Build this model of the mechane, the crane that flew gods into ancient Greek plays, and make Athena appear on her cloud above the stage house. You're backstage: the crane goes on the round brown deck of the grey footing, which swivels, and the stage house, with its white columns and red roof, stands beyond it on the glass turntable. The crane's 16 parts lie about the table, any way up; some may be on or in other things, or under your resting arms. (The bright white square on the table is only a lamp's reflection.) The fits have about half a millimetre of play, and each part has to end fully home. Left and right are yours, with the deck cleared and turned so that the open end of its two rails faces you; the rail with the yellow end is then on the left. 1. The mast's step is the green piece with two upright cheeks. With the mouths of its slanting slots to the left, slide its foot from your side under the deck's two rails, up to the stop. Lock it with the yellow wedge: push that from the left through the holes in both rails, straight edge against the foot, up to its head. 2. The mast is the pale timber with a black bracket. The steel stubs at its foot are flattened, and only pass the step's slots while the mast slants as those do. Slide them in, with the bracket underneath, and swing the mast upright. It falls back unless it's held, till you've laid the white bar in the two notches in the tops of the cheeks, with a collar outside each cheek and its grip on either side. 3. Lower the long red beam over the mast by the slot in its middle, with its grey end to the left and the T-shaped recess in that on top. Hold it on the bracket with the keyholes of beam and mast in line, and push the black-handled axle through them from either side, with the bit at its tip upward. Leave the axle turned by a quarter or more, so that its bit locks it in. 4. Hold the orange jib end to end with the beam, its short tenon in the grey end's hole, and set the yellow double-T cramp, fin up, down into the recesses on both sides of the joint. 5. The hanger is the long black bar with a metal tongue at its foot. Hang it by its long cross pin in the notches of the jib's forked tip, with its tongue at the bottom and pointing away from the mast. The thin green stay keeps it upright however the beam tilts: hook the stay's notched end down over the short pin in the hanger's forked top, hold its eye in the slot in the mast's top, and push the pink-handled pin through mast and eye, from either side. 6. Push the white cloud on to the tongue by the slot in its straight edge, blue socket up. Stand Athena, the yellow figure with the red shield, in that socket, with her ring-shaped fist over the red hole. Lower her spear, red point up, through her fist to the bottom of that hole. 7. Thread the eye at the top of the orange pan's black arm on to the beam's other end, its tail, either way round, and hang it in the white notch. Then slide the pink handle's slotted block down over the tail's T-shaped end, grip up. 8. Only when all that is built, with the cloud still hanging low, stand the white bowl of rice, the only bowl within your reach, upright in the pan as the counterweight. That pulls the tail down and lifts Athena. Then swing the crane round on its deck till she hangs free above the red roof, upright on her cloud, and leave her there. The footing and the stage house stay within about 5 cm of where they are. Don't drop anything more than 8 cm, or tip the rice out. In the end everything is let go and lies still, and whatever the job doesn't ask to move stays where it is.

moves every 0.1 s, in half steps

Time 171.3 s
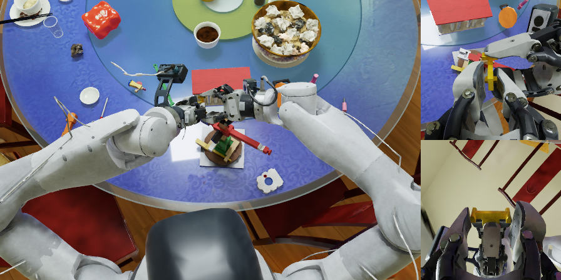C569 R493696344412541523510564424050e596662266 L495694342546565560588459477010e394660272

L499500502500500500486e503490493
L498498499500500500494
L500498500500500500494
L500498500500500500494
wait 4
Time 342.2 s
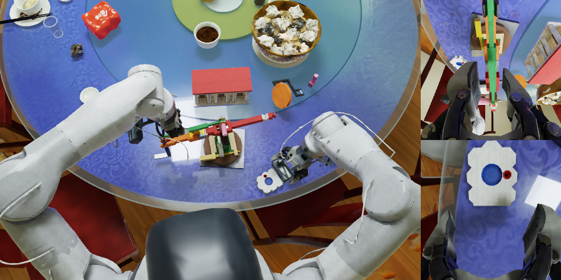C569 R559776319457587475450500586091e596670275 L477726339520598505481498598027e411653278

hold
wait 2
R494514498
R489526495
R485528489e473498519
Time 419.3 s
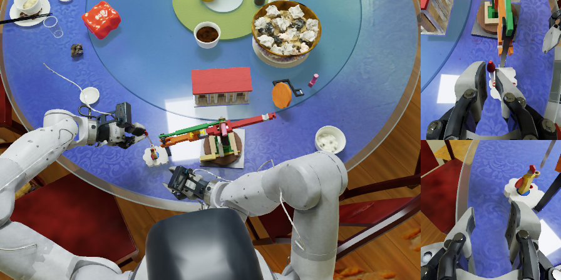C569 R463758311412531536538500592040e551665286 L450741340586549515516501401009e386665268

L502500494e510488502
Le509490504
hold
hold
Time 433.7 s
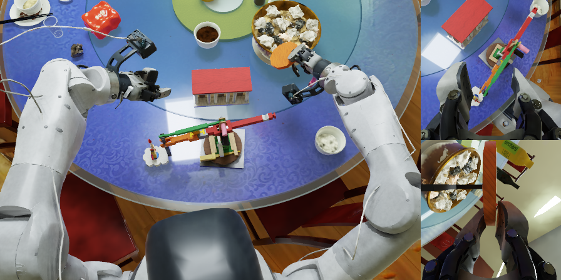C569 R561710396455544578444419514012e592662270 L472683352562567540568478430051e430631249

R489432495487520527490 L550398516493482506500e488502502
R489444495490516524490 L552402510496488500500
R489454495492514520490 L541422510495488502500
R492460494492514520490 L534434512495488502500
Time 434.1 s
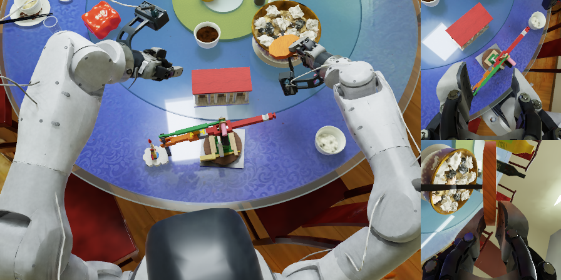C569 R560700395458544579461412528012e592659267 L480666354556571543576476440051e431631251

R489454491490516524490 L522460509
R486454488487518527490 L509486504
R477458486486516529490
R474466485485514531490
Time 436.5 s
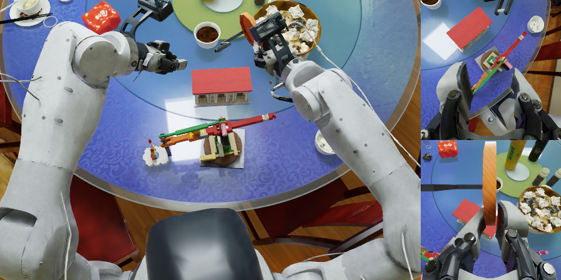C569 R528675379456536582586491550012e595656258 L482662355555571544577477441051e432632252

R468484483487514531490
R466486482485512531490
R466484482485512531490
R468482483487514531490
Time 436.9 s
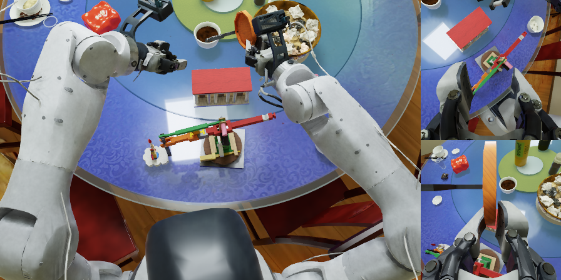C569 R522672376457535583590518540012e595656259 L482662355555571544577477441051e432632252

R466484482487512531490
R468484483485512531490
R470484483485514531490
R466482484487514531490
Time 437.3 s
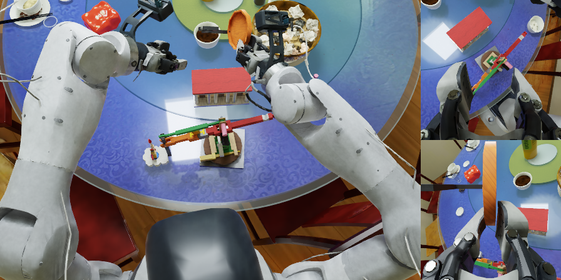C569 R517669373458534584587543526012e595657260 L482662355555571544577477441051e432632252

R464484483487512531490
R465486481485512531490
R465490481485512531490
R461492480488512530490
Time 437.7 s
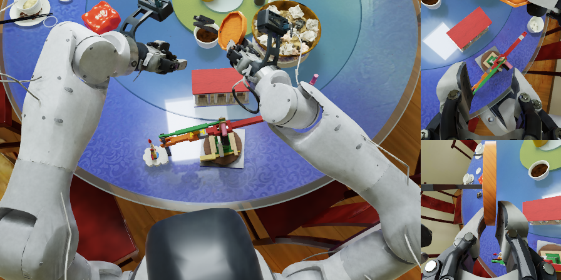C569 R511666370459533585576565512012e594658263 L482662355555571544577477441051e432632252

R458506476490512530490
R453516472491512533490
R452532465489510532490e494502508
R451538462491510533490e491498505
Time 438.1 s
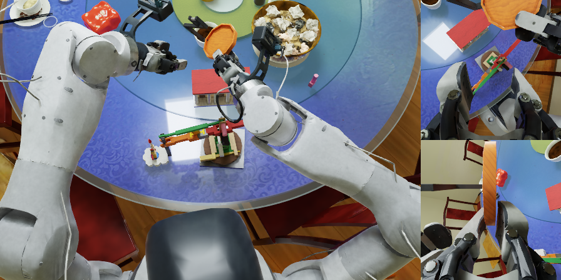C569 R502669364460529587557582499012e594660266 L482662355555571544577477441051e432632252

R454544460492512529490
R455550458491510527490
R465536469495506517490
R467536469495506517490
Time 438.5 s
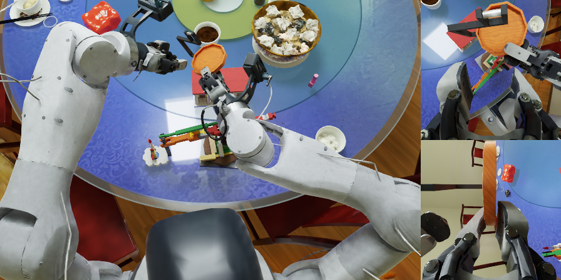C569 R495677358462525589540591491012e591660268 L482662355555571544577477441051e432632252

R469538466494508521490e480488502
R465544464492506519490e476484501
R482522480499504508490
R487518484500502506490
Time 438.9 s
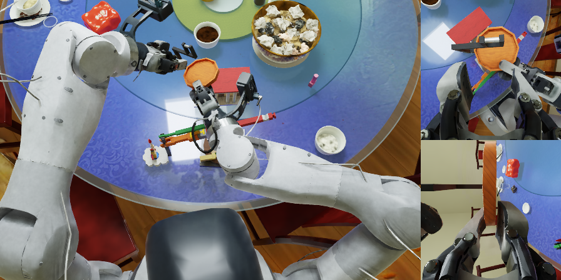C569 R490683353463524590528595486012e588659269 L482662355555571544577477441051e432632252

R487520484498504510490
R482524482496502509490
R483518484497502507490e482488497
R488514487498502506490e484484491
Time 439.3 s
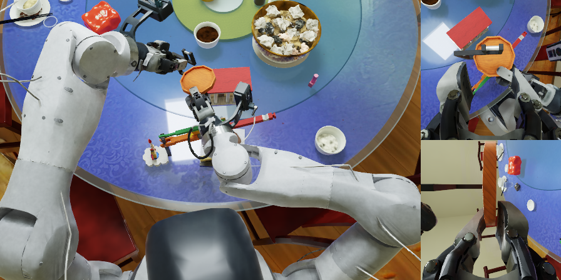C569 R488687350463523590521596484012e586658270 L482662355555571544577477441051e432632252

R492508488
R493508491498502504490
R493510491
R491512490498500504490
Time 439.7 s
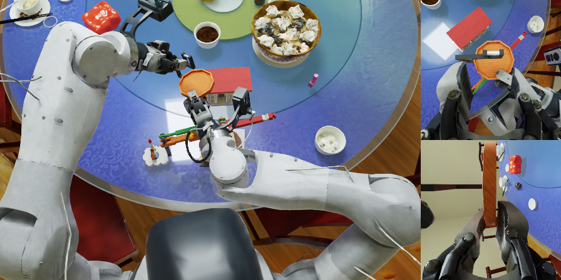C569 R487688349464523591518597483012e584657270 L482662355555571544577477441051e432632252

R490510492498502504490
R494506493e490490494
R495502496e495490491
hold
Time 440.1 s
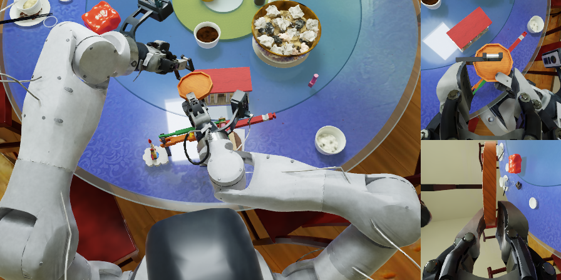C569 R486689348465523591517597482012e583656270 L482662355555571544577477441051e433632252

hold
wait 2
L512512507
L521520513
L523526512
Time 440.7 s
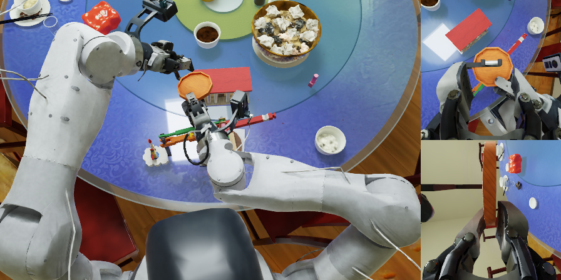C569 R486689348465523591517597482012e583656269 L484664357555571544577477441051e434632253

L514518508497500501500
L510514506
L511512509
L511512509
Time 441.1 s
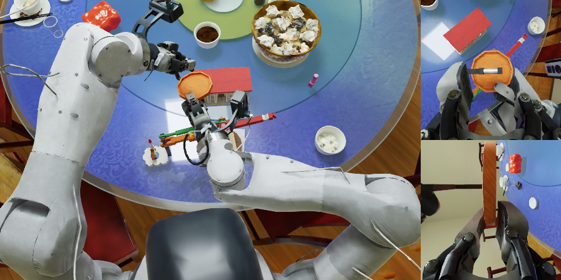C569 R486689348465523591517597482012e583656269 L486667358555572543577476441051e435633255

L508512506
L505506504
L505508504
L508510506
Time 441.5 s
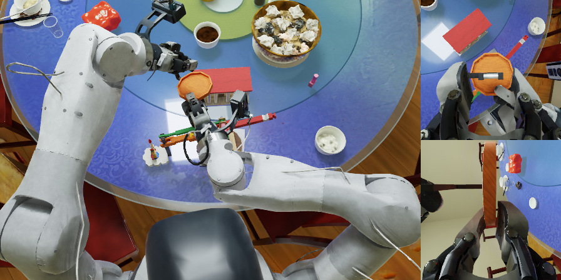C569 R486689348465523591517597482012e583656269 L488668359555571543577476441051e436633256

L508510506
L505508504
L502504501500500500460
L502502501500500500460
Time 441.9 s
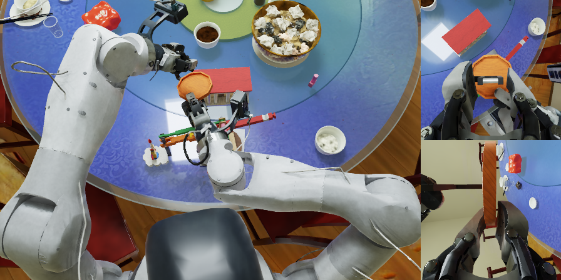C569 R486689348465523591517597482012e583656269 L488669359555571543577476441034e436633257

L502502501500500500461
L502500501500500500470
L502500501500500500470
L502500501500500500470
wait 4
R500500500500498500516
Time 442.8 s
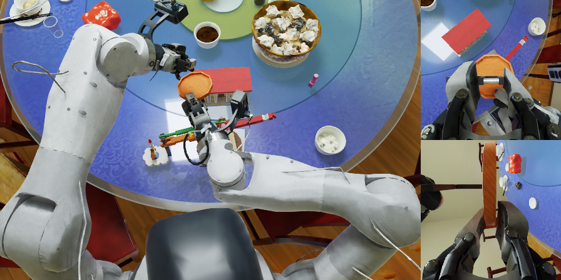C569 R486689348464523591517597482013e583656269 L488670359555572543577476441030e436633257

R500500500500498500516
R502500501500500500513
hold
hold
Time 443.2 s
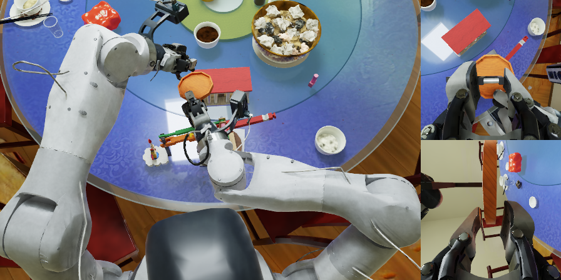C569 R485689348464523590517597482025e583656269 L489670359555571543577476441030e437633257

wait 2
R509496482
R515490463
R508490471
R508492475
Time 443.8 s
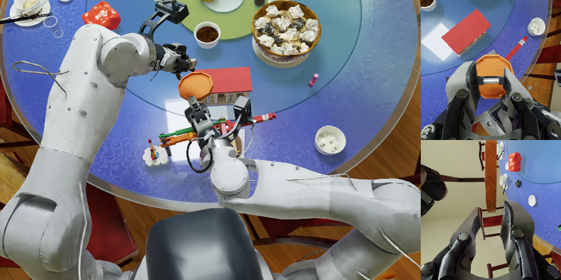C569 R488688343464523591517597482025e586655266 L489670359555571543577476441030e437633257

R511494472e510486471
R510492470e507484468
R507492483
R505496487
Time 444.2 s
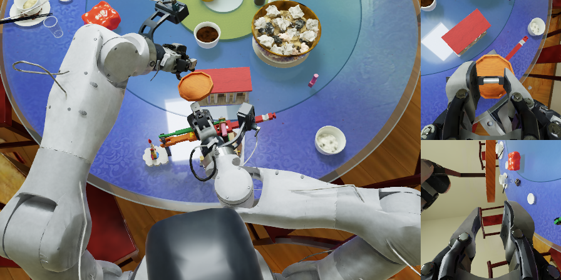C569 R489687338464523590517597482025e587653262 L489670359555571543577476441030e437633257

R506496485
R506494485
R505496487e500490478
R505496487e498488478
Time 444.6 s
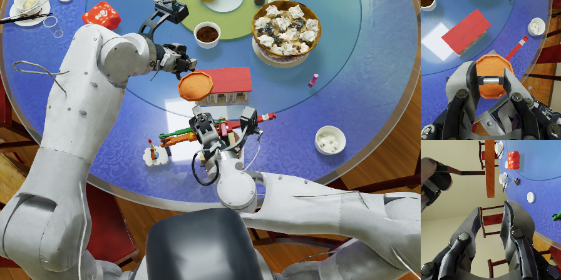C569 R491686335464523590517597482025e588653259 L489670359555571543577476441030e437633257

R505496487
R503498488
R502498494
hold
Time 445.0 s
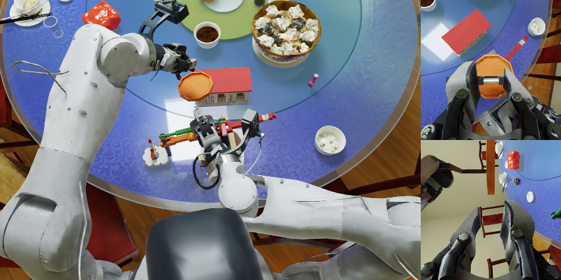C569 R491686334464523591517597482025e590653257 L489670359555571543577476441030e437633257

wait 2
R527512502496494498500 L493524517506504500490
R553524507494488498500 L486548533512508503490
R569532511492488499500 L481568535512508503490
R545524507494492500500 L489546521506504500490
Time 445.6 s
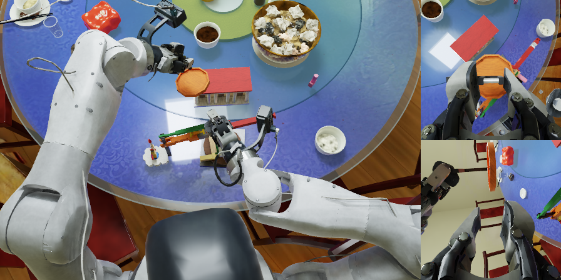C569 R500690335457527586520596480025e602660254 L486677366557568546574482435030e436635260

R545520507494492500500 L492546520506504502490
R555526508494486498500 L495552533512508503490
R570530514492488499500 L493570534511508505490e491516533
R546522508493492501500 L494548521506504502490e486512523
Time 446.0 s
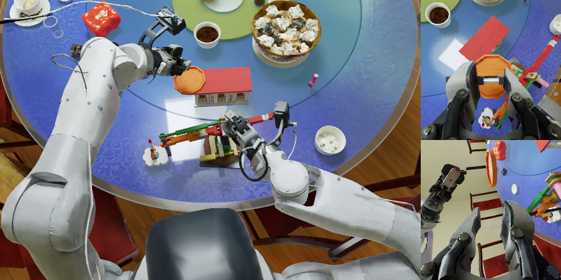C569 R511695336450531581523595478025e614671249 L484688372557566549572489431030e437637264

R546518508495492502500 L520540510504506500490
R557526508494488498500 L538546513512510503490
R570530514492488499500 L543564511511512505490
R545516512495494502500 L526544506505508504490e501512520
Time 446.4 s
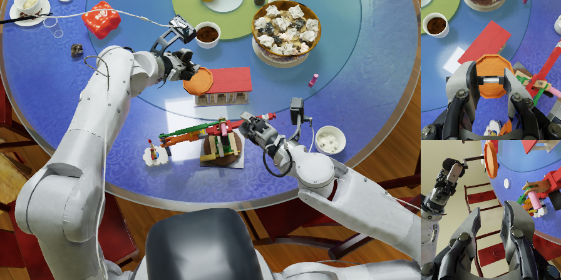C569 R521700338444535575527593476025e622684244 L490696375559563550567496426030e440639267

R547516513495494502500 L535536499503506503490e499510517
R557524508493486497500 L558530496504508500490
R573528517492488499500 L571542490505512504490
R547514513495494502500 L546528493503508503490
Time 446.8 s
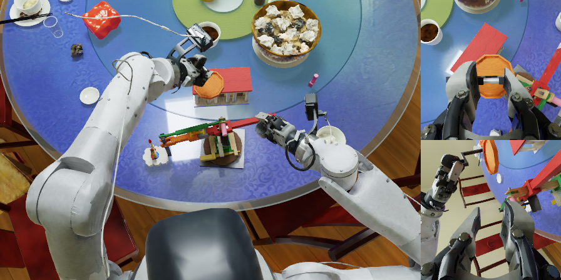C569 R532704339438539568530592475025e626695240 L500703374561562549563500422030e443641270

R547518513495494502500 L546526493501508503490
R556524510494488498500 L558528496506508502490
R571528516492488499500 L571536490505512504490e520516519
R547518511494494500500 L547524491501508503490e505512515
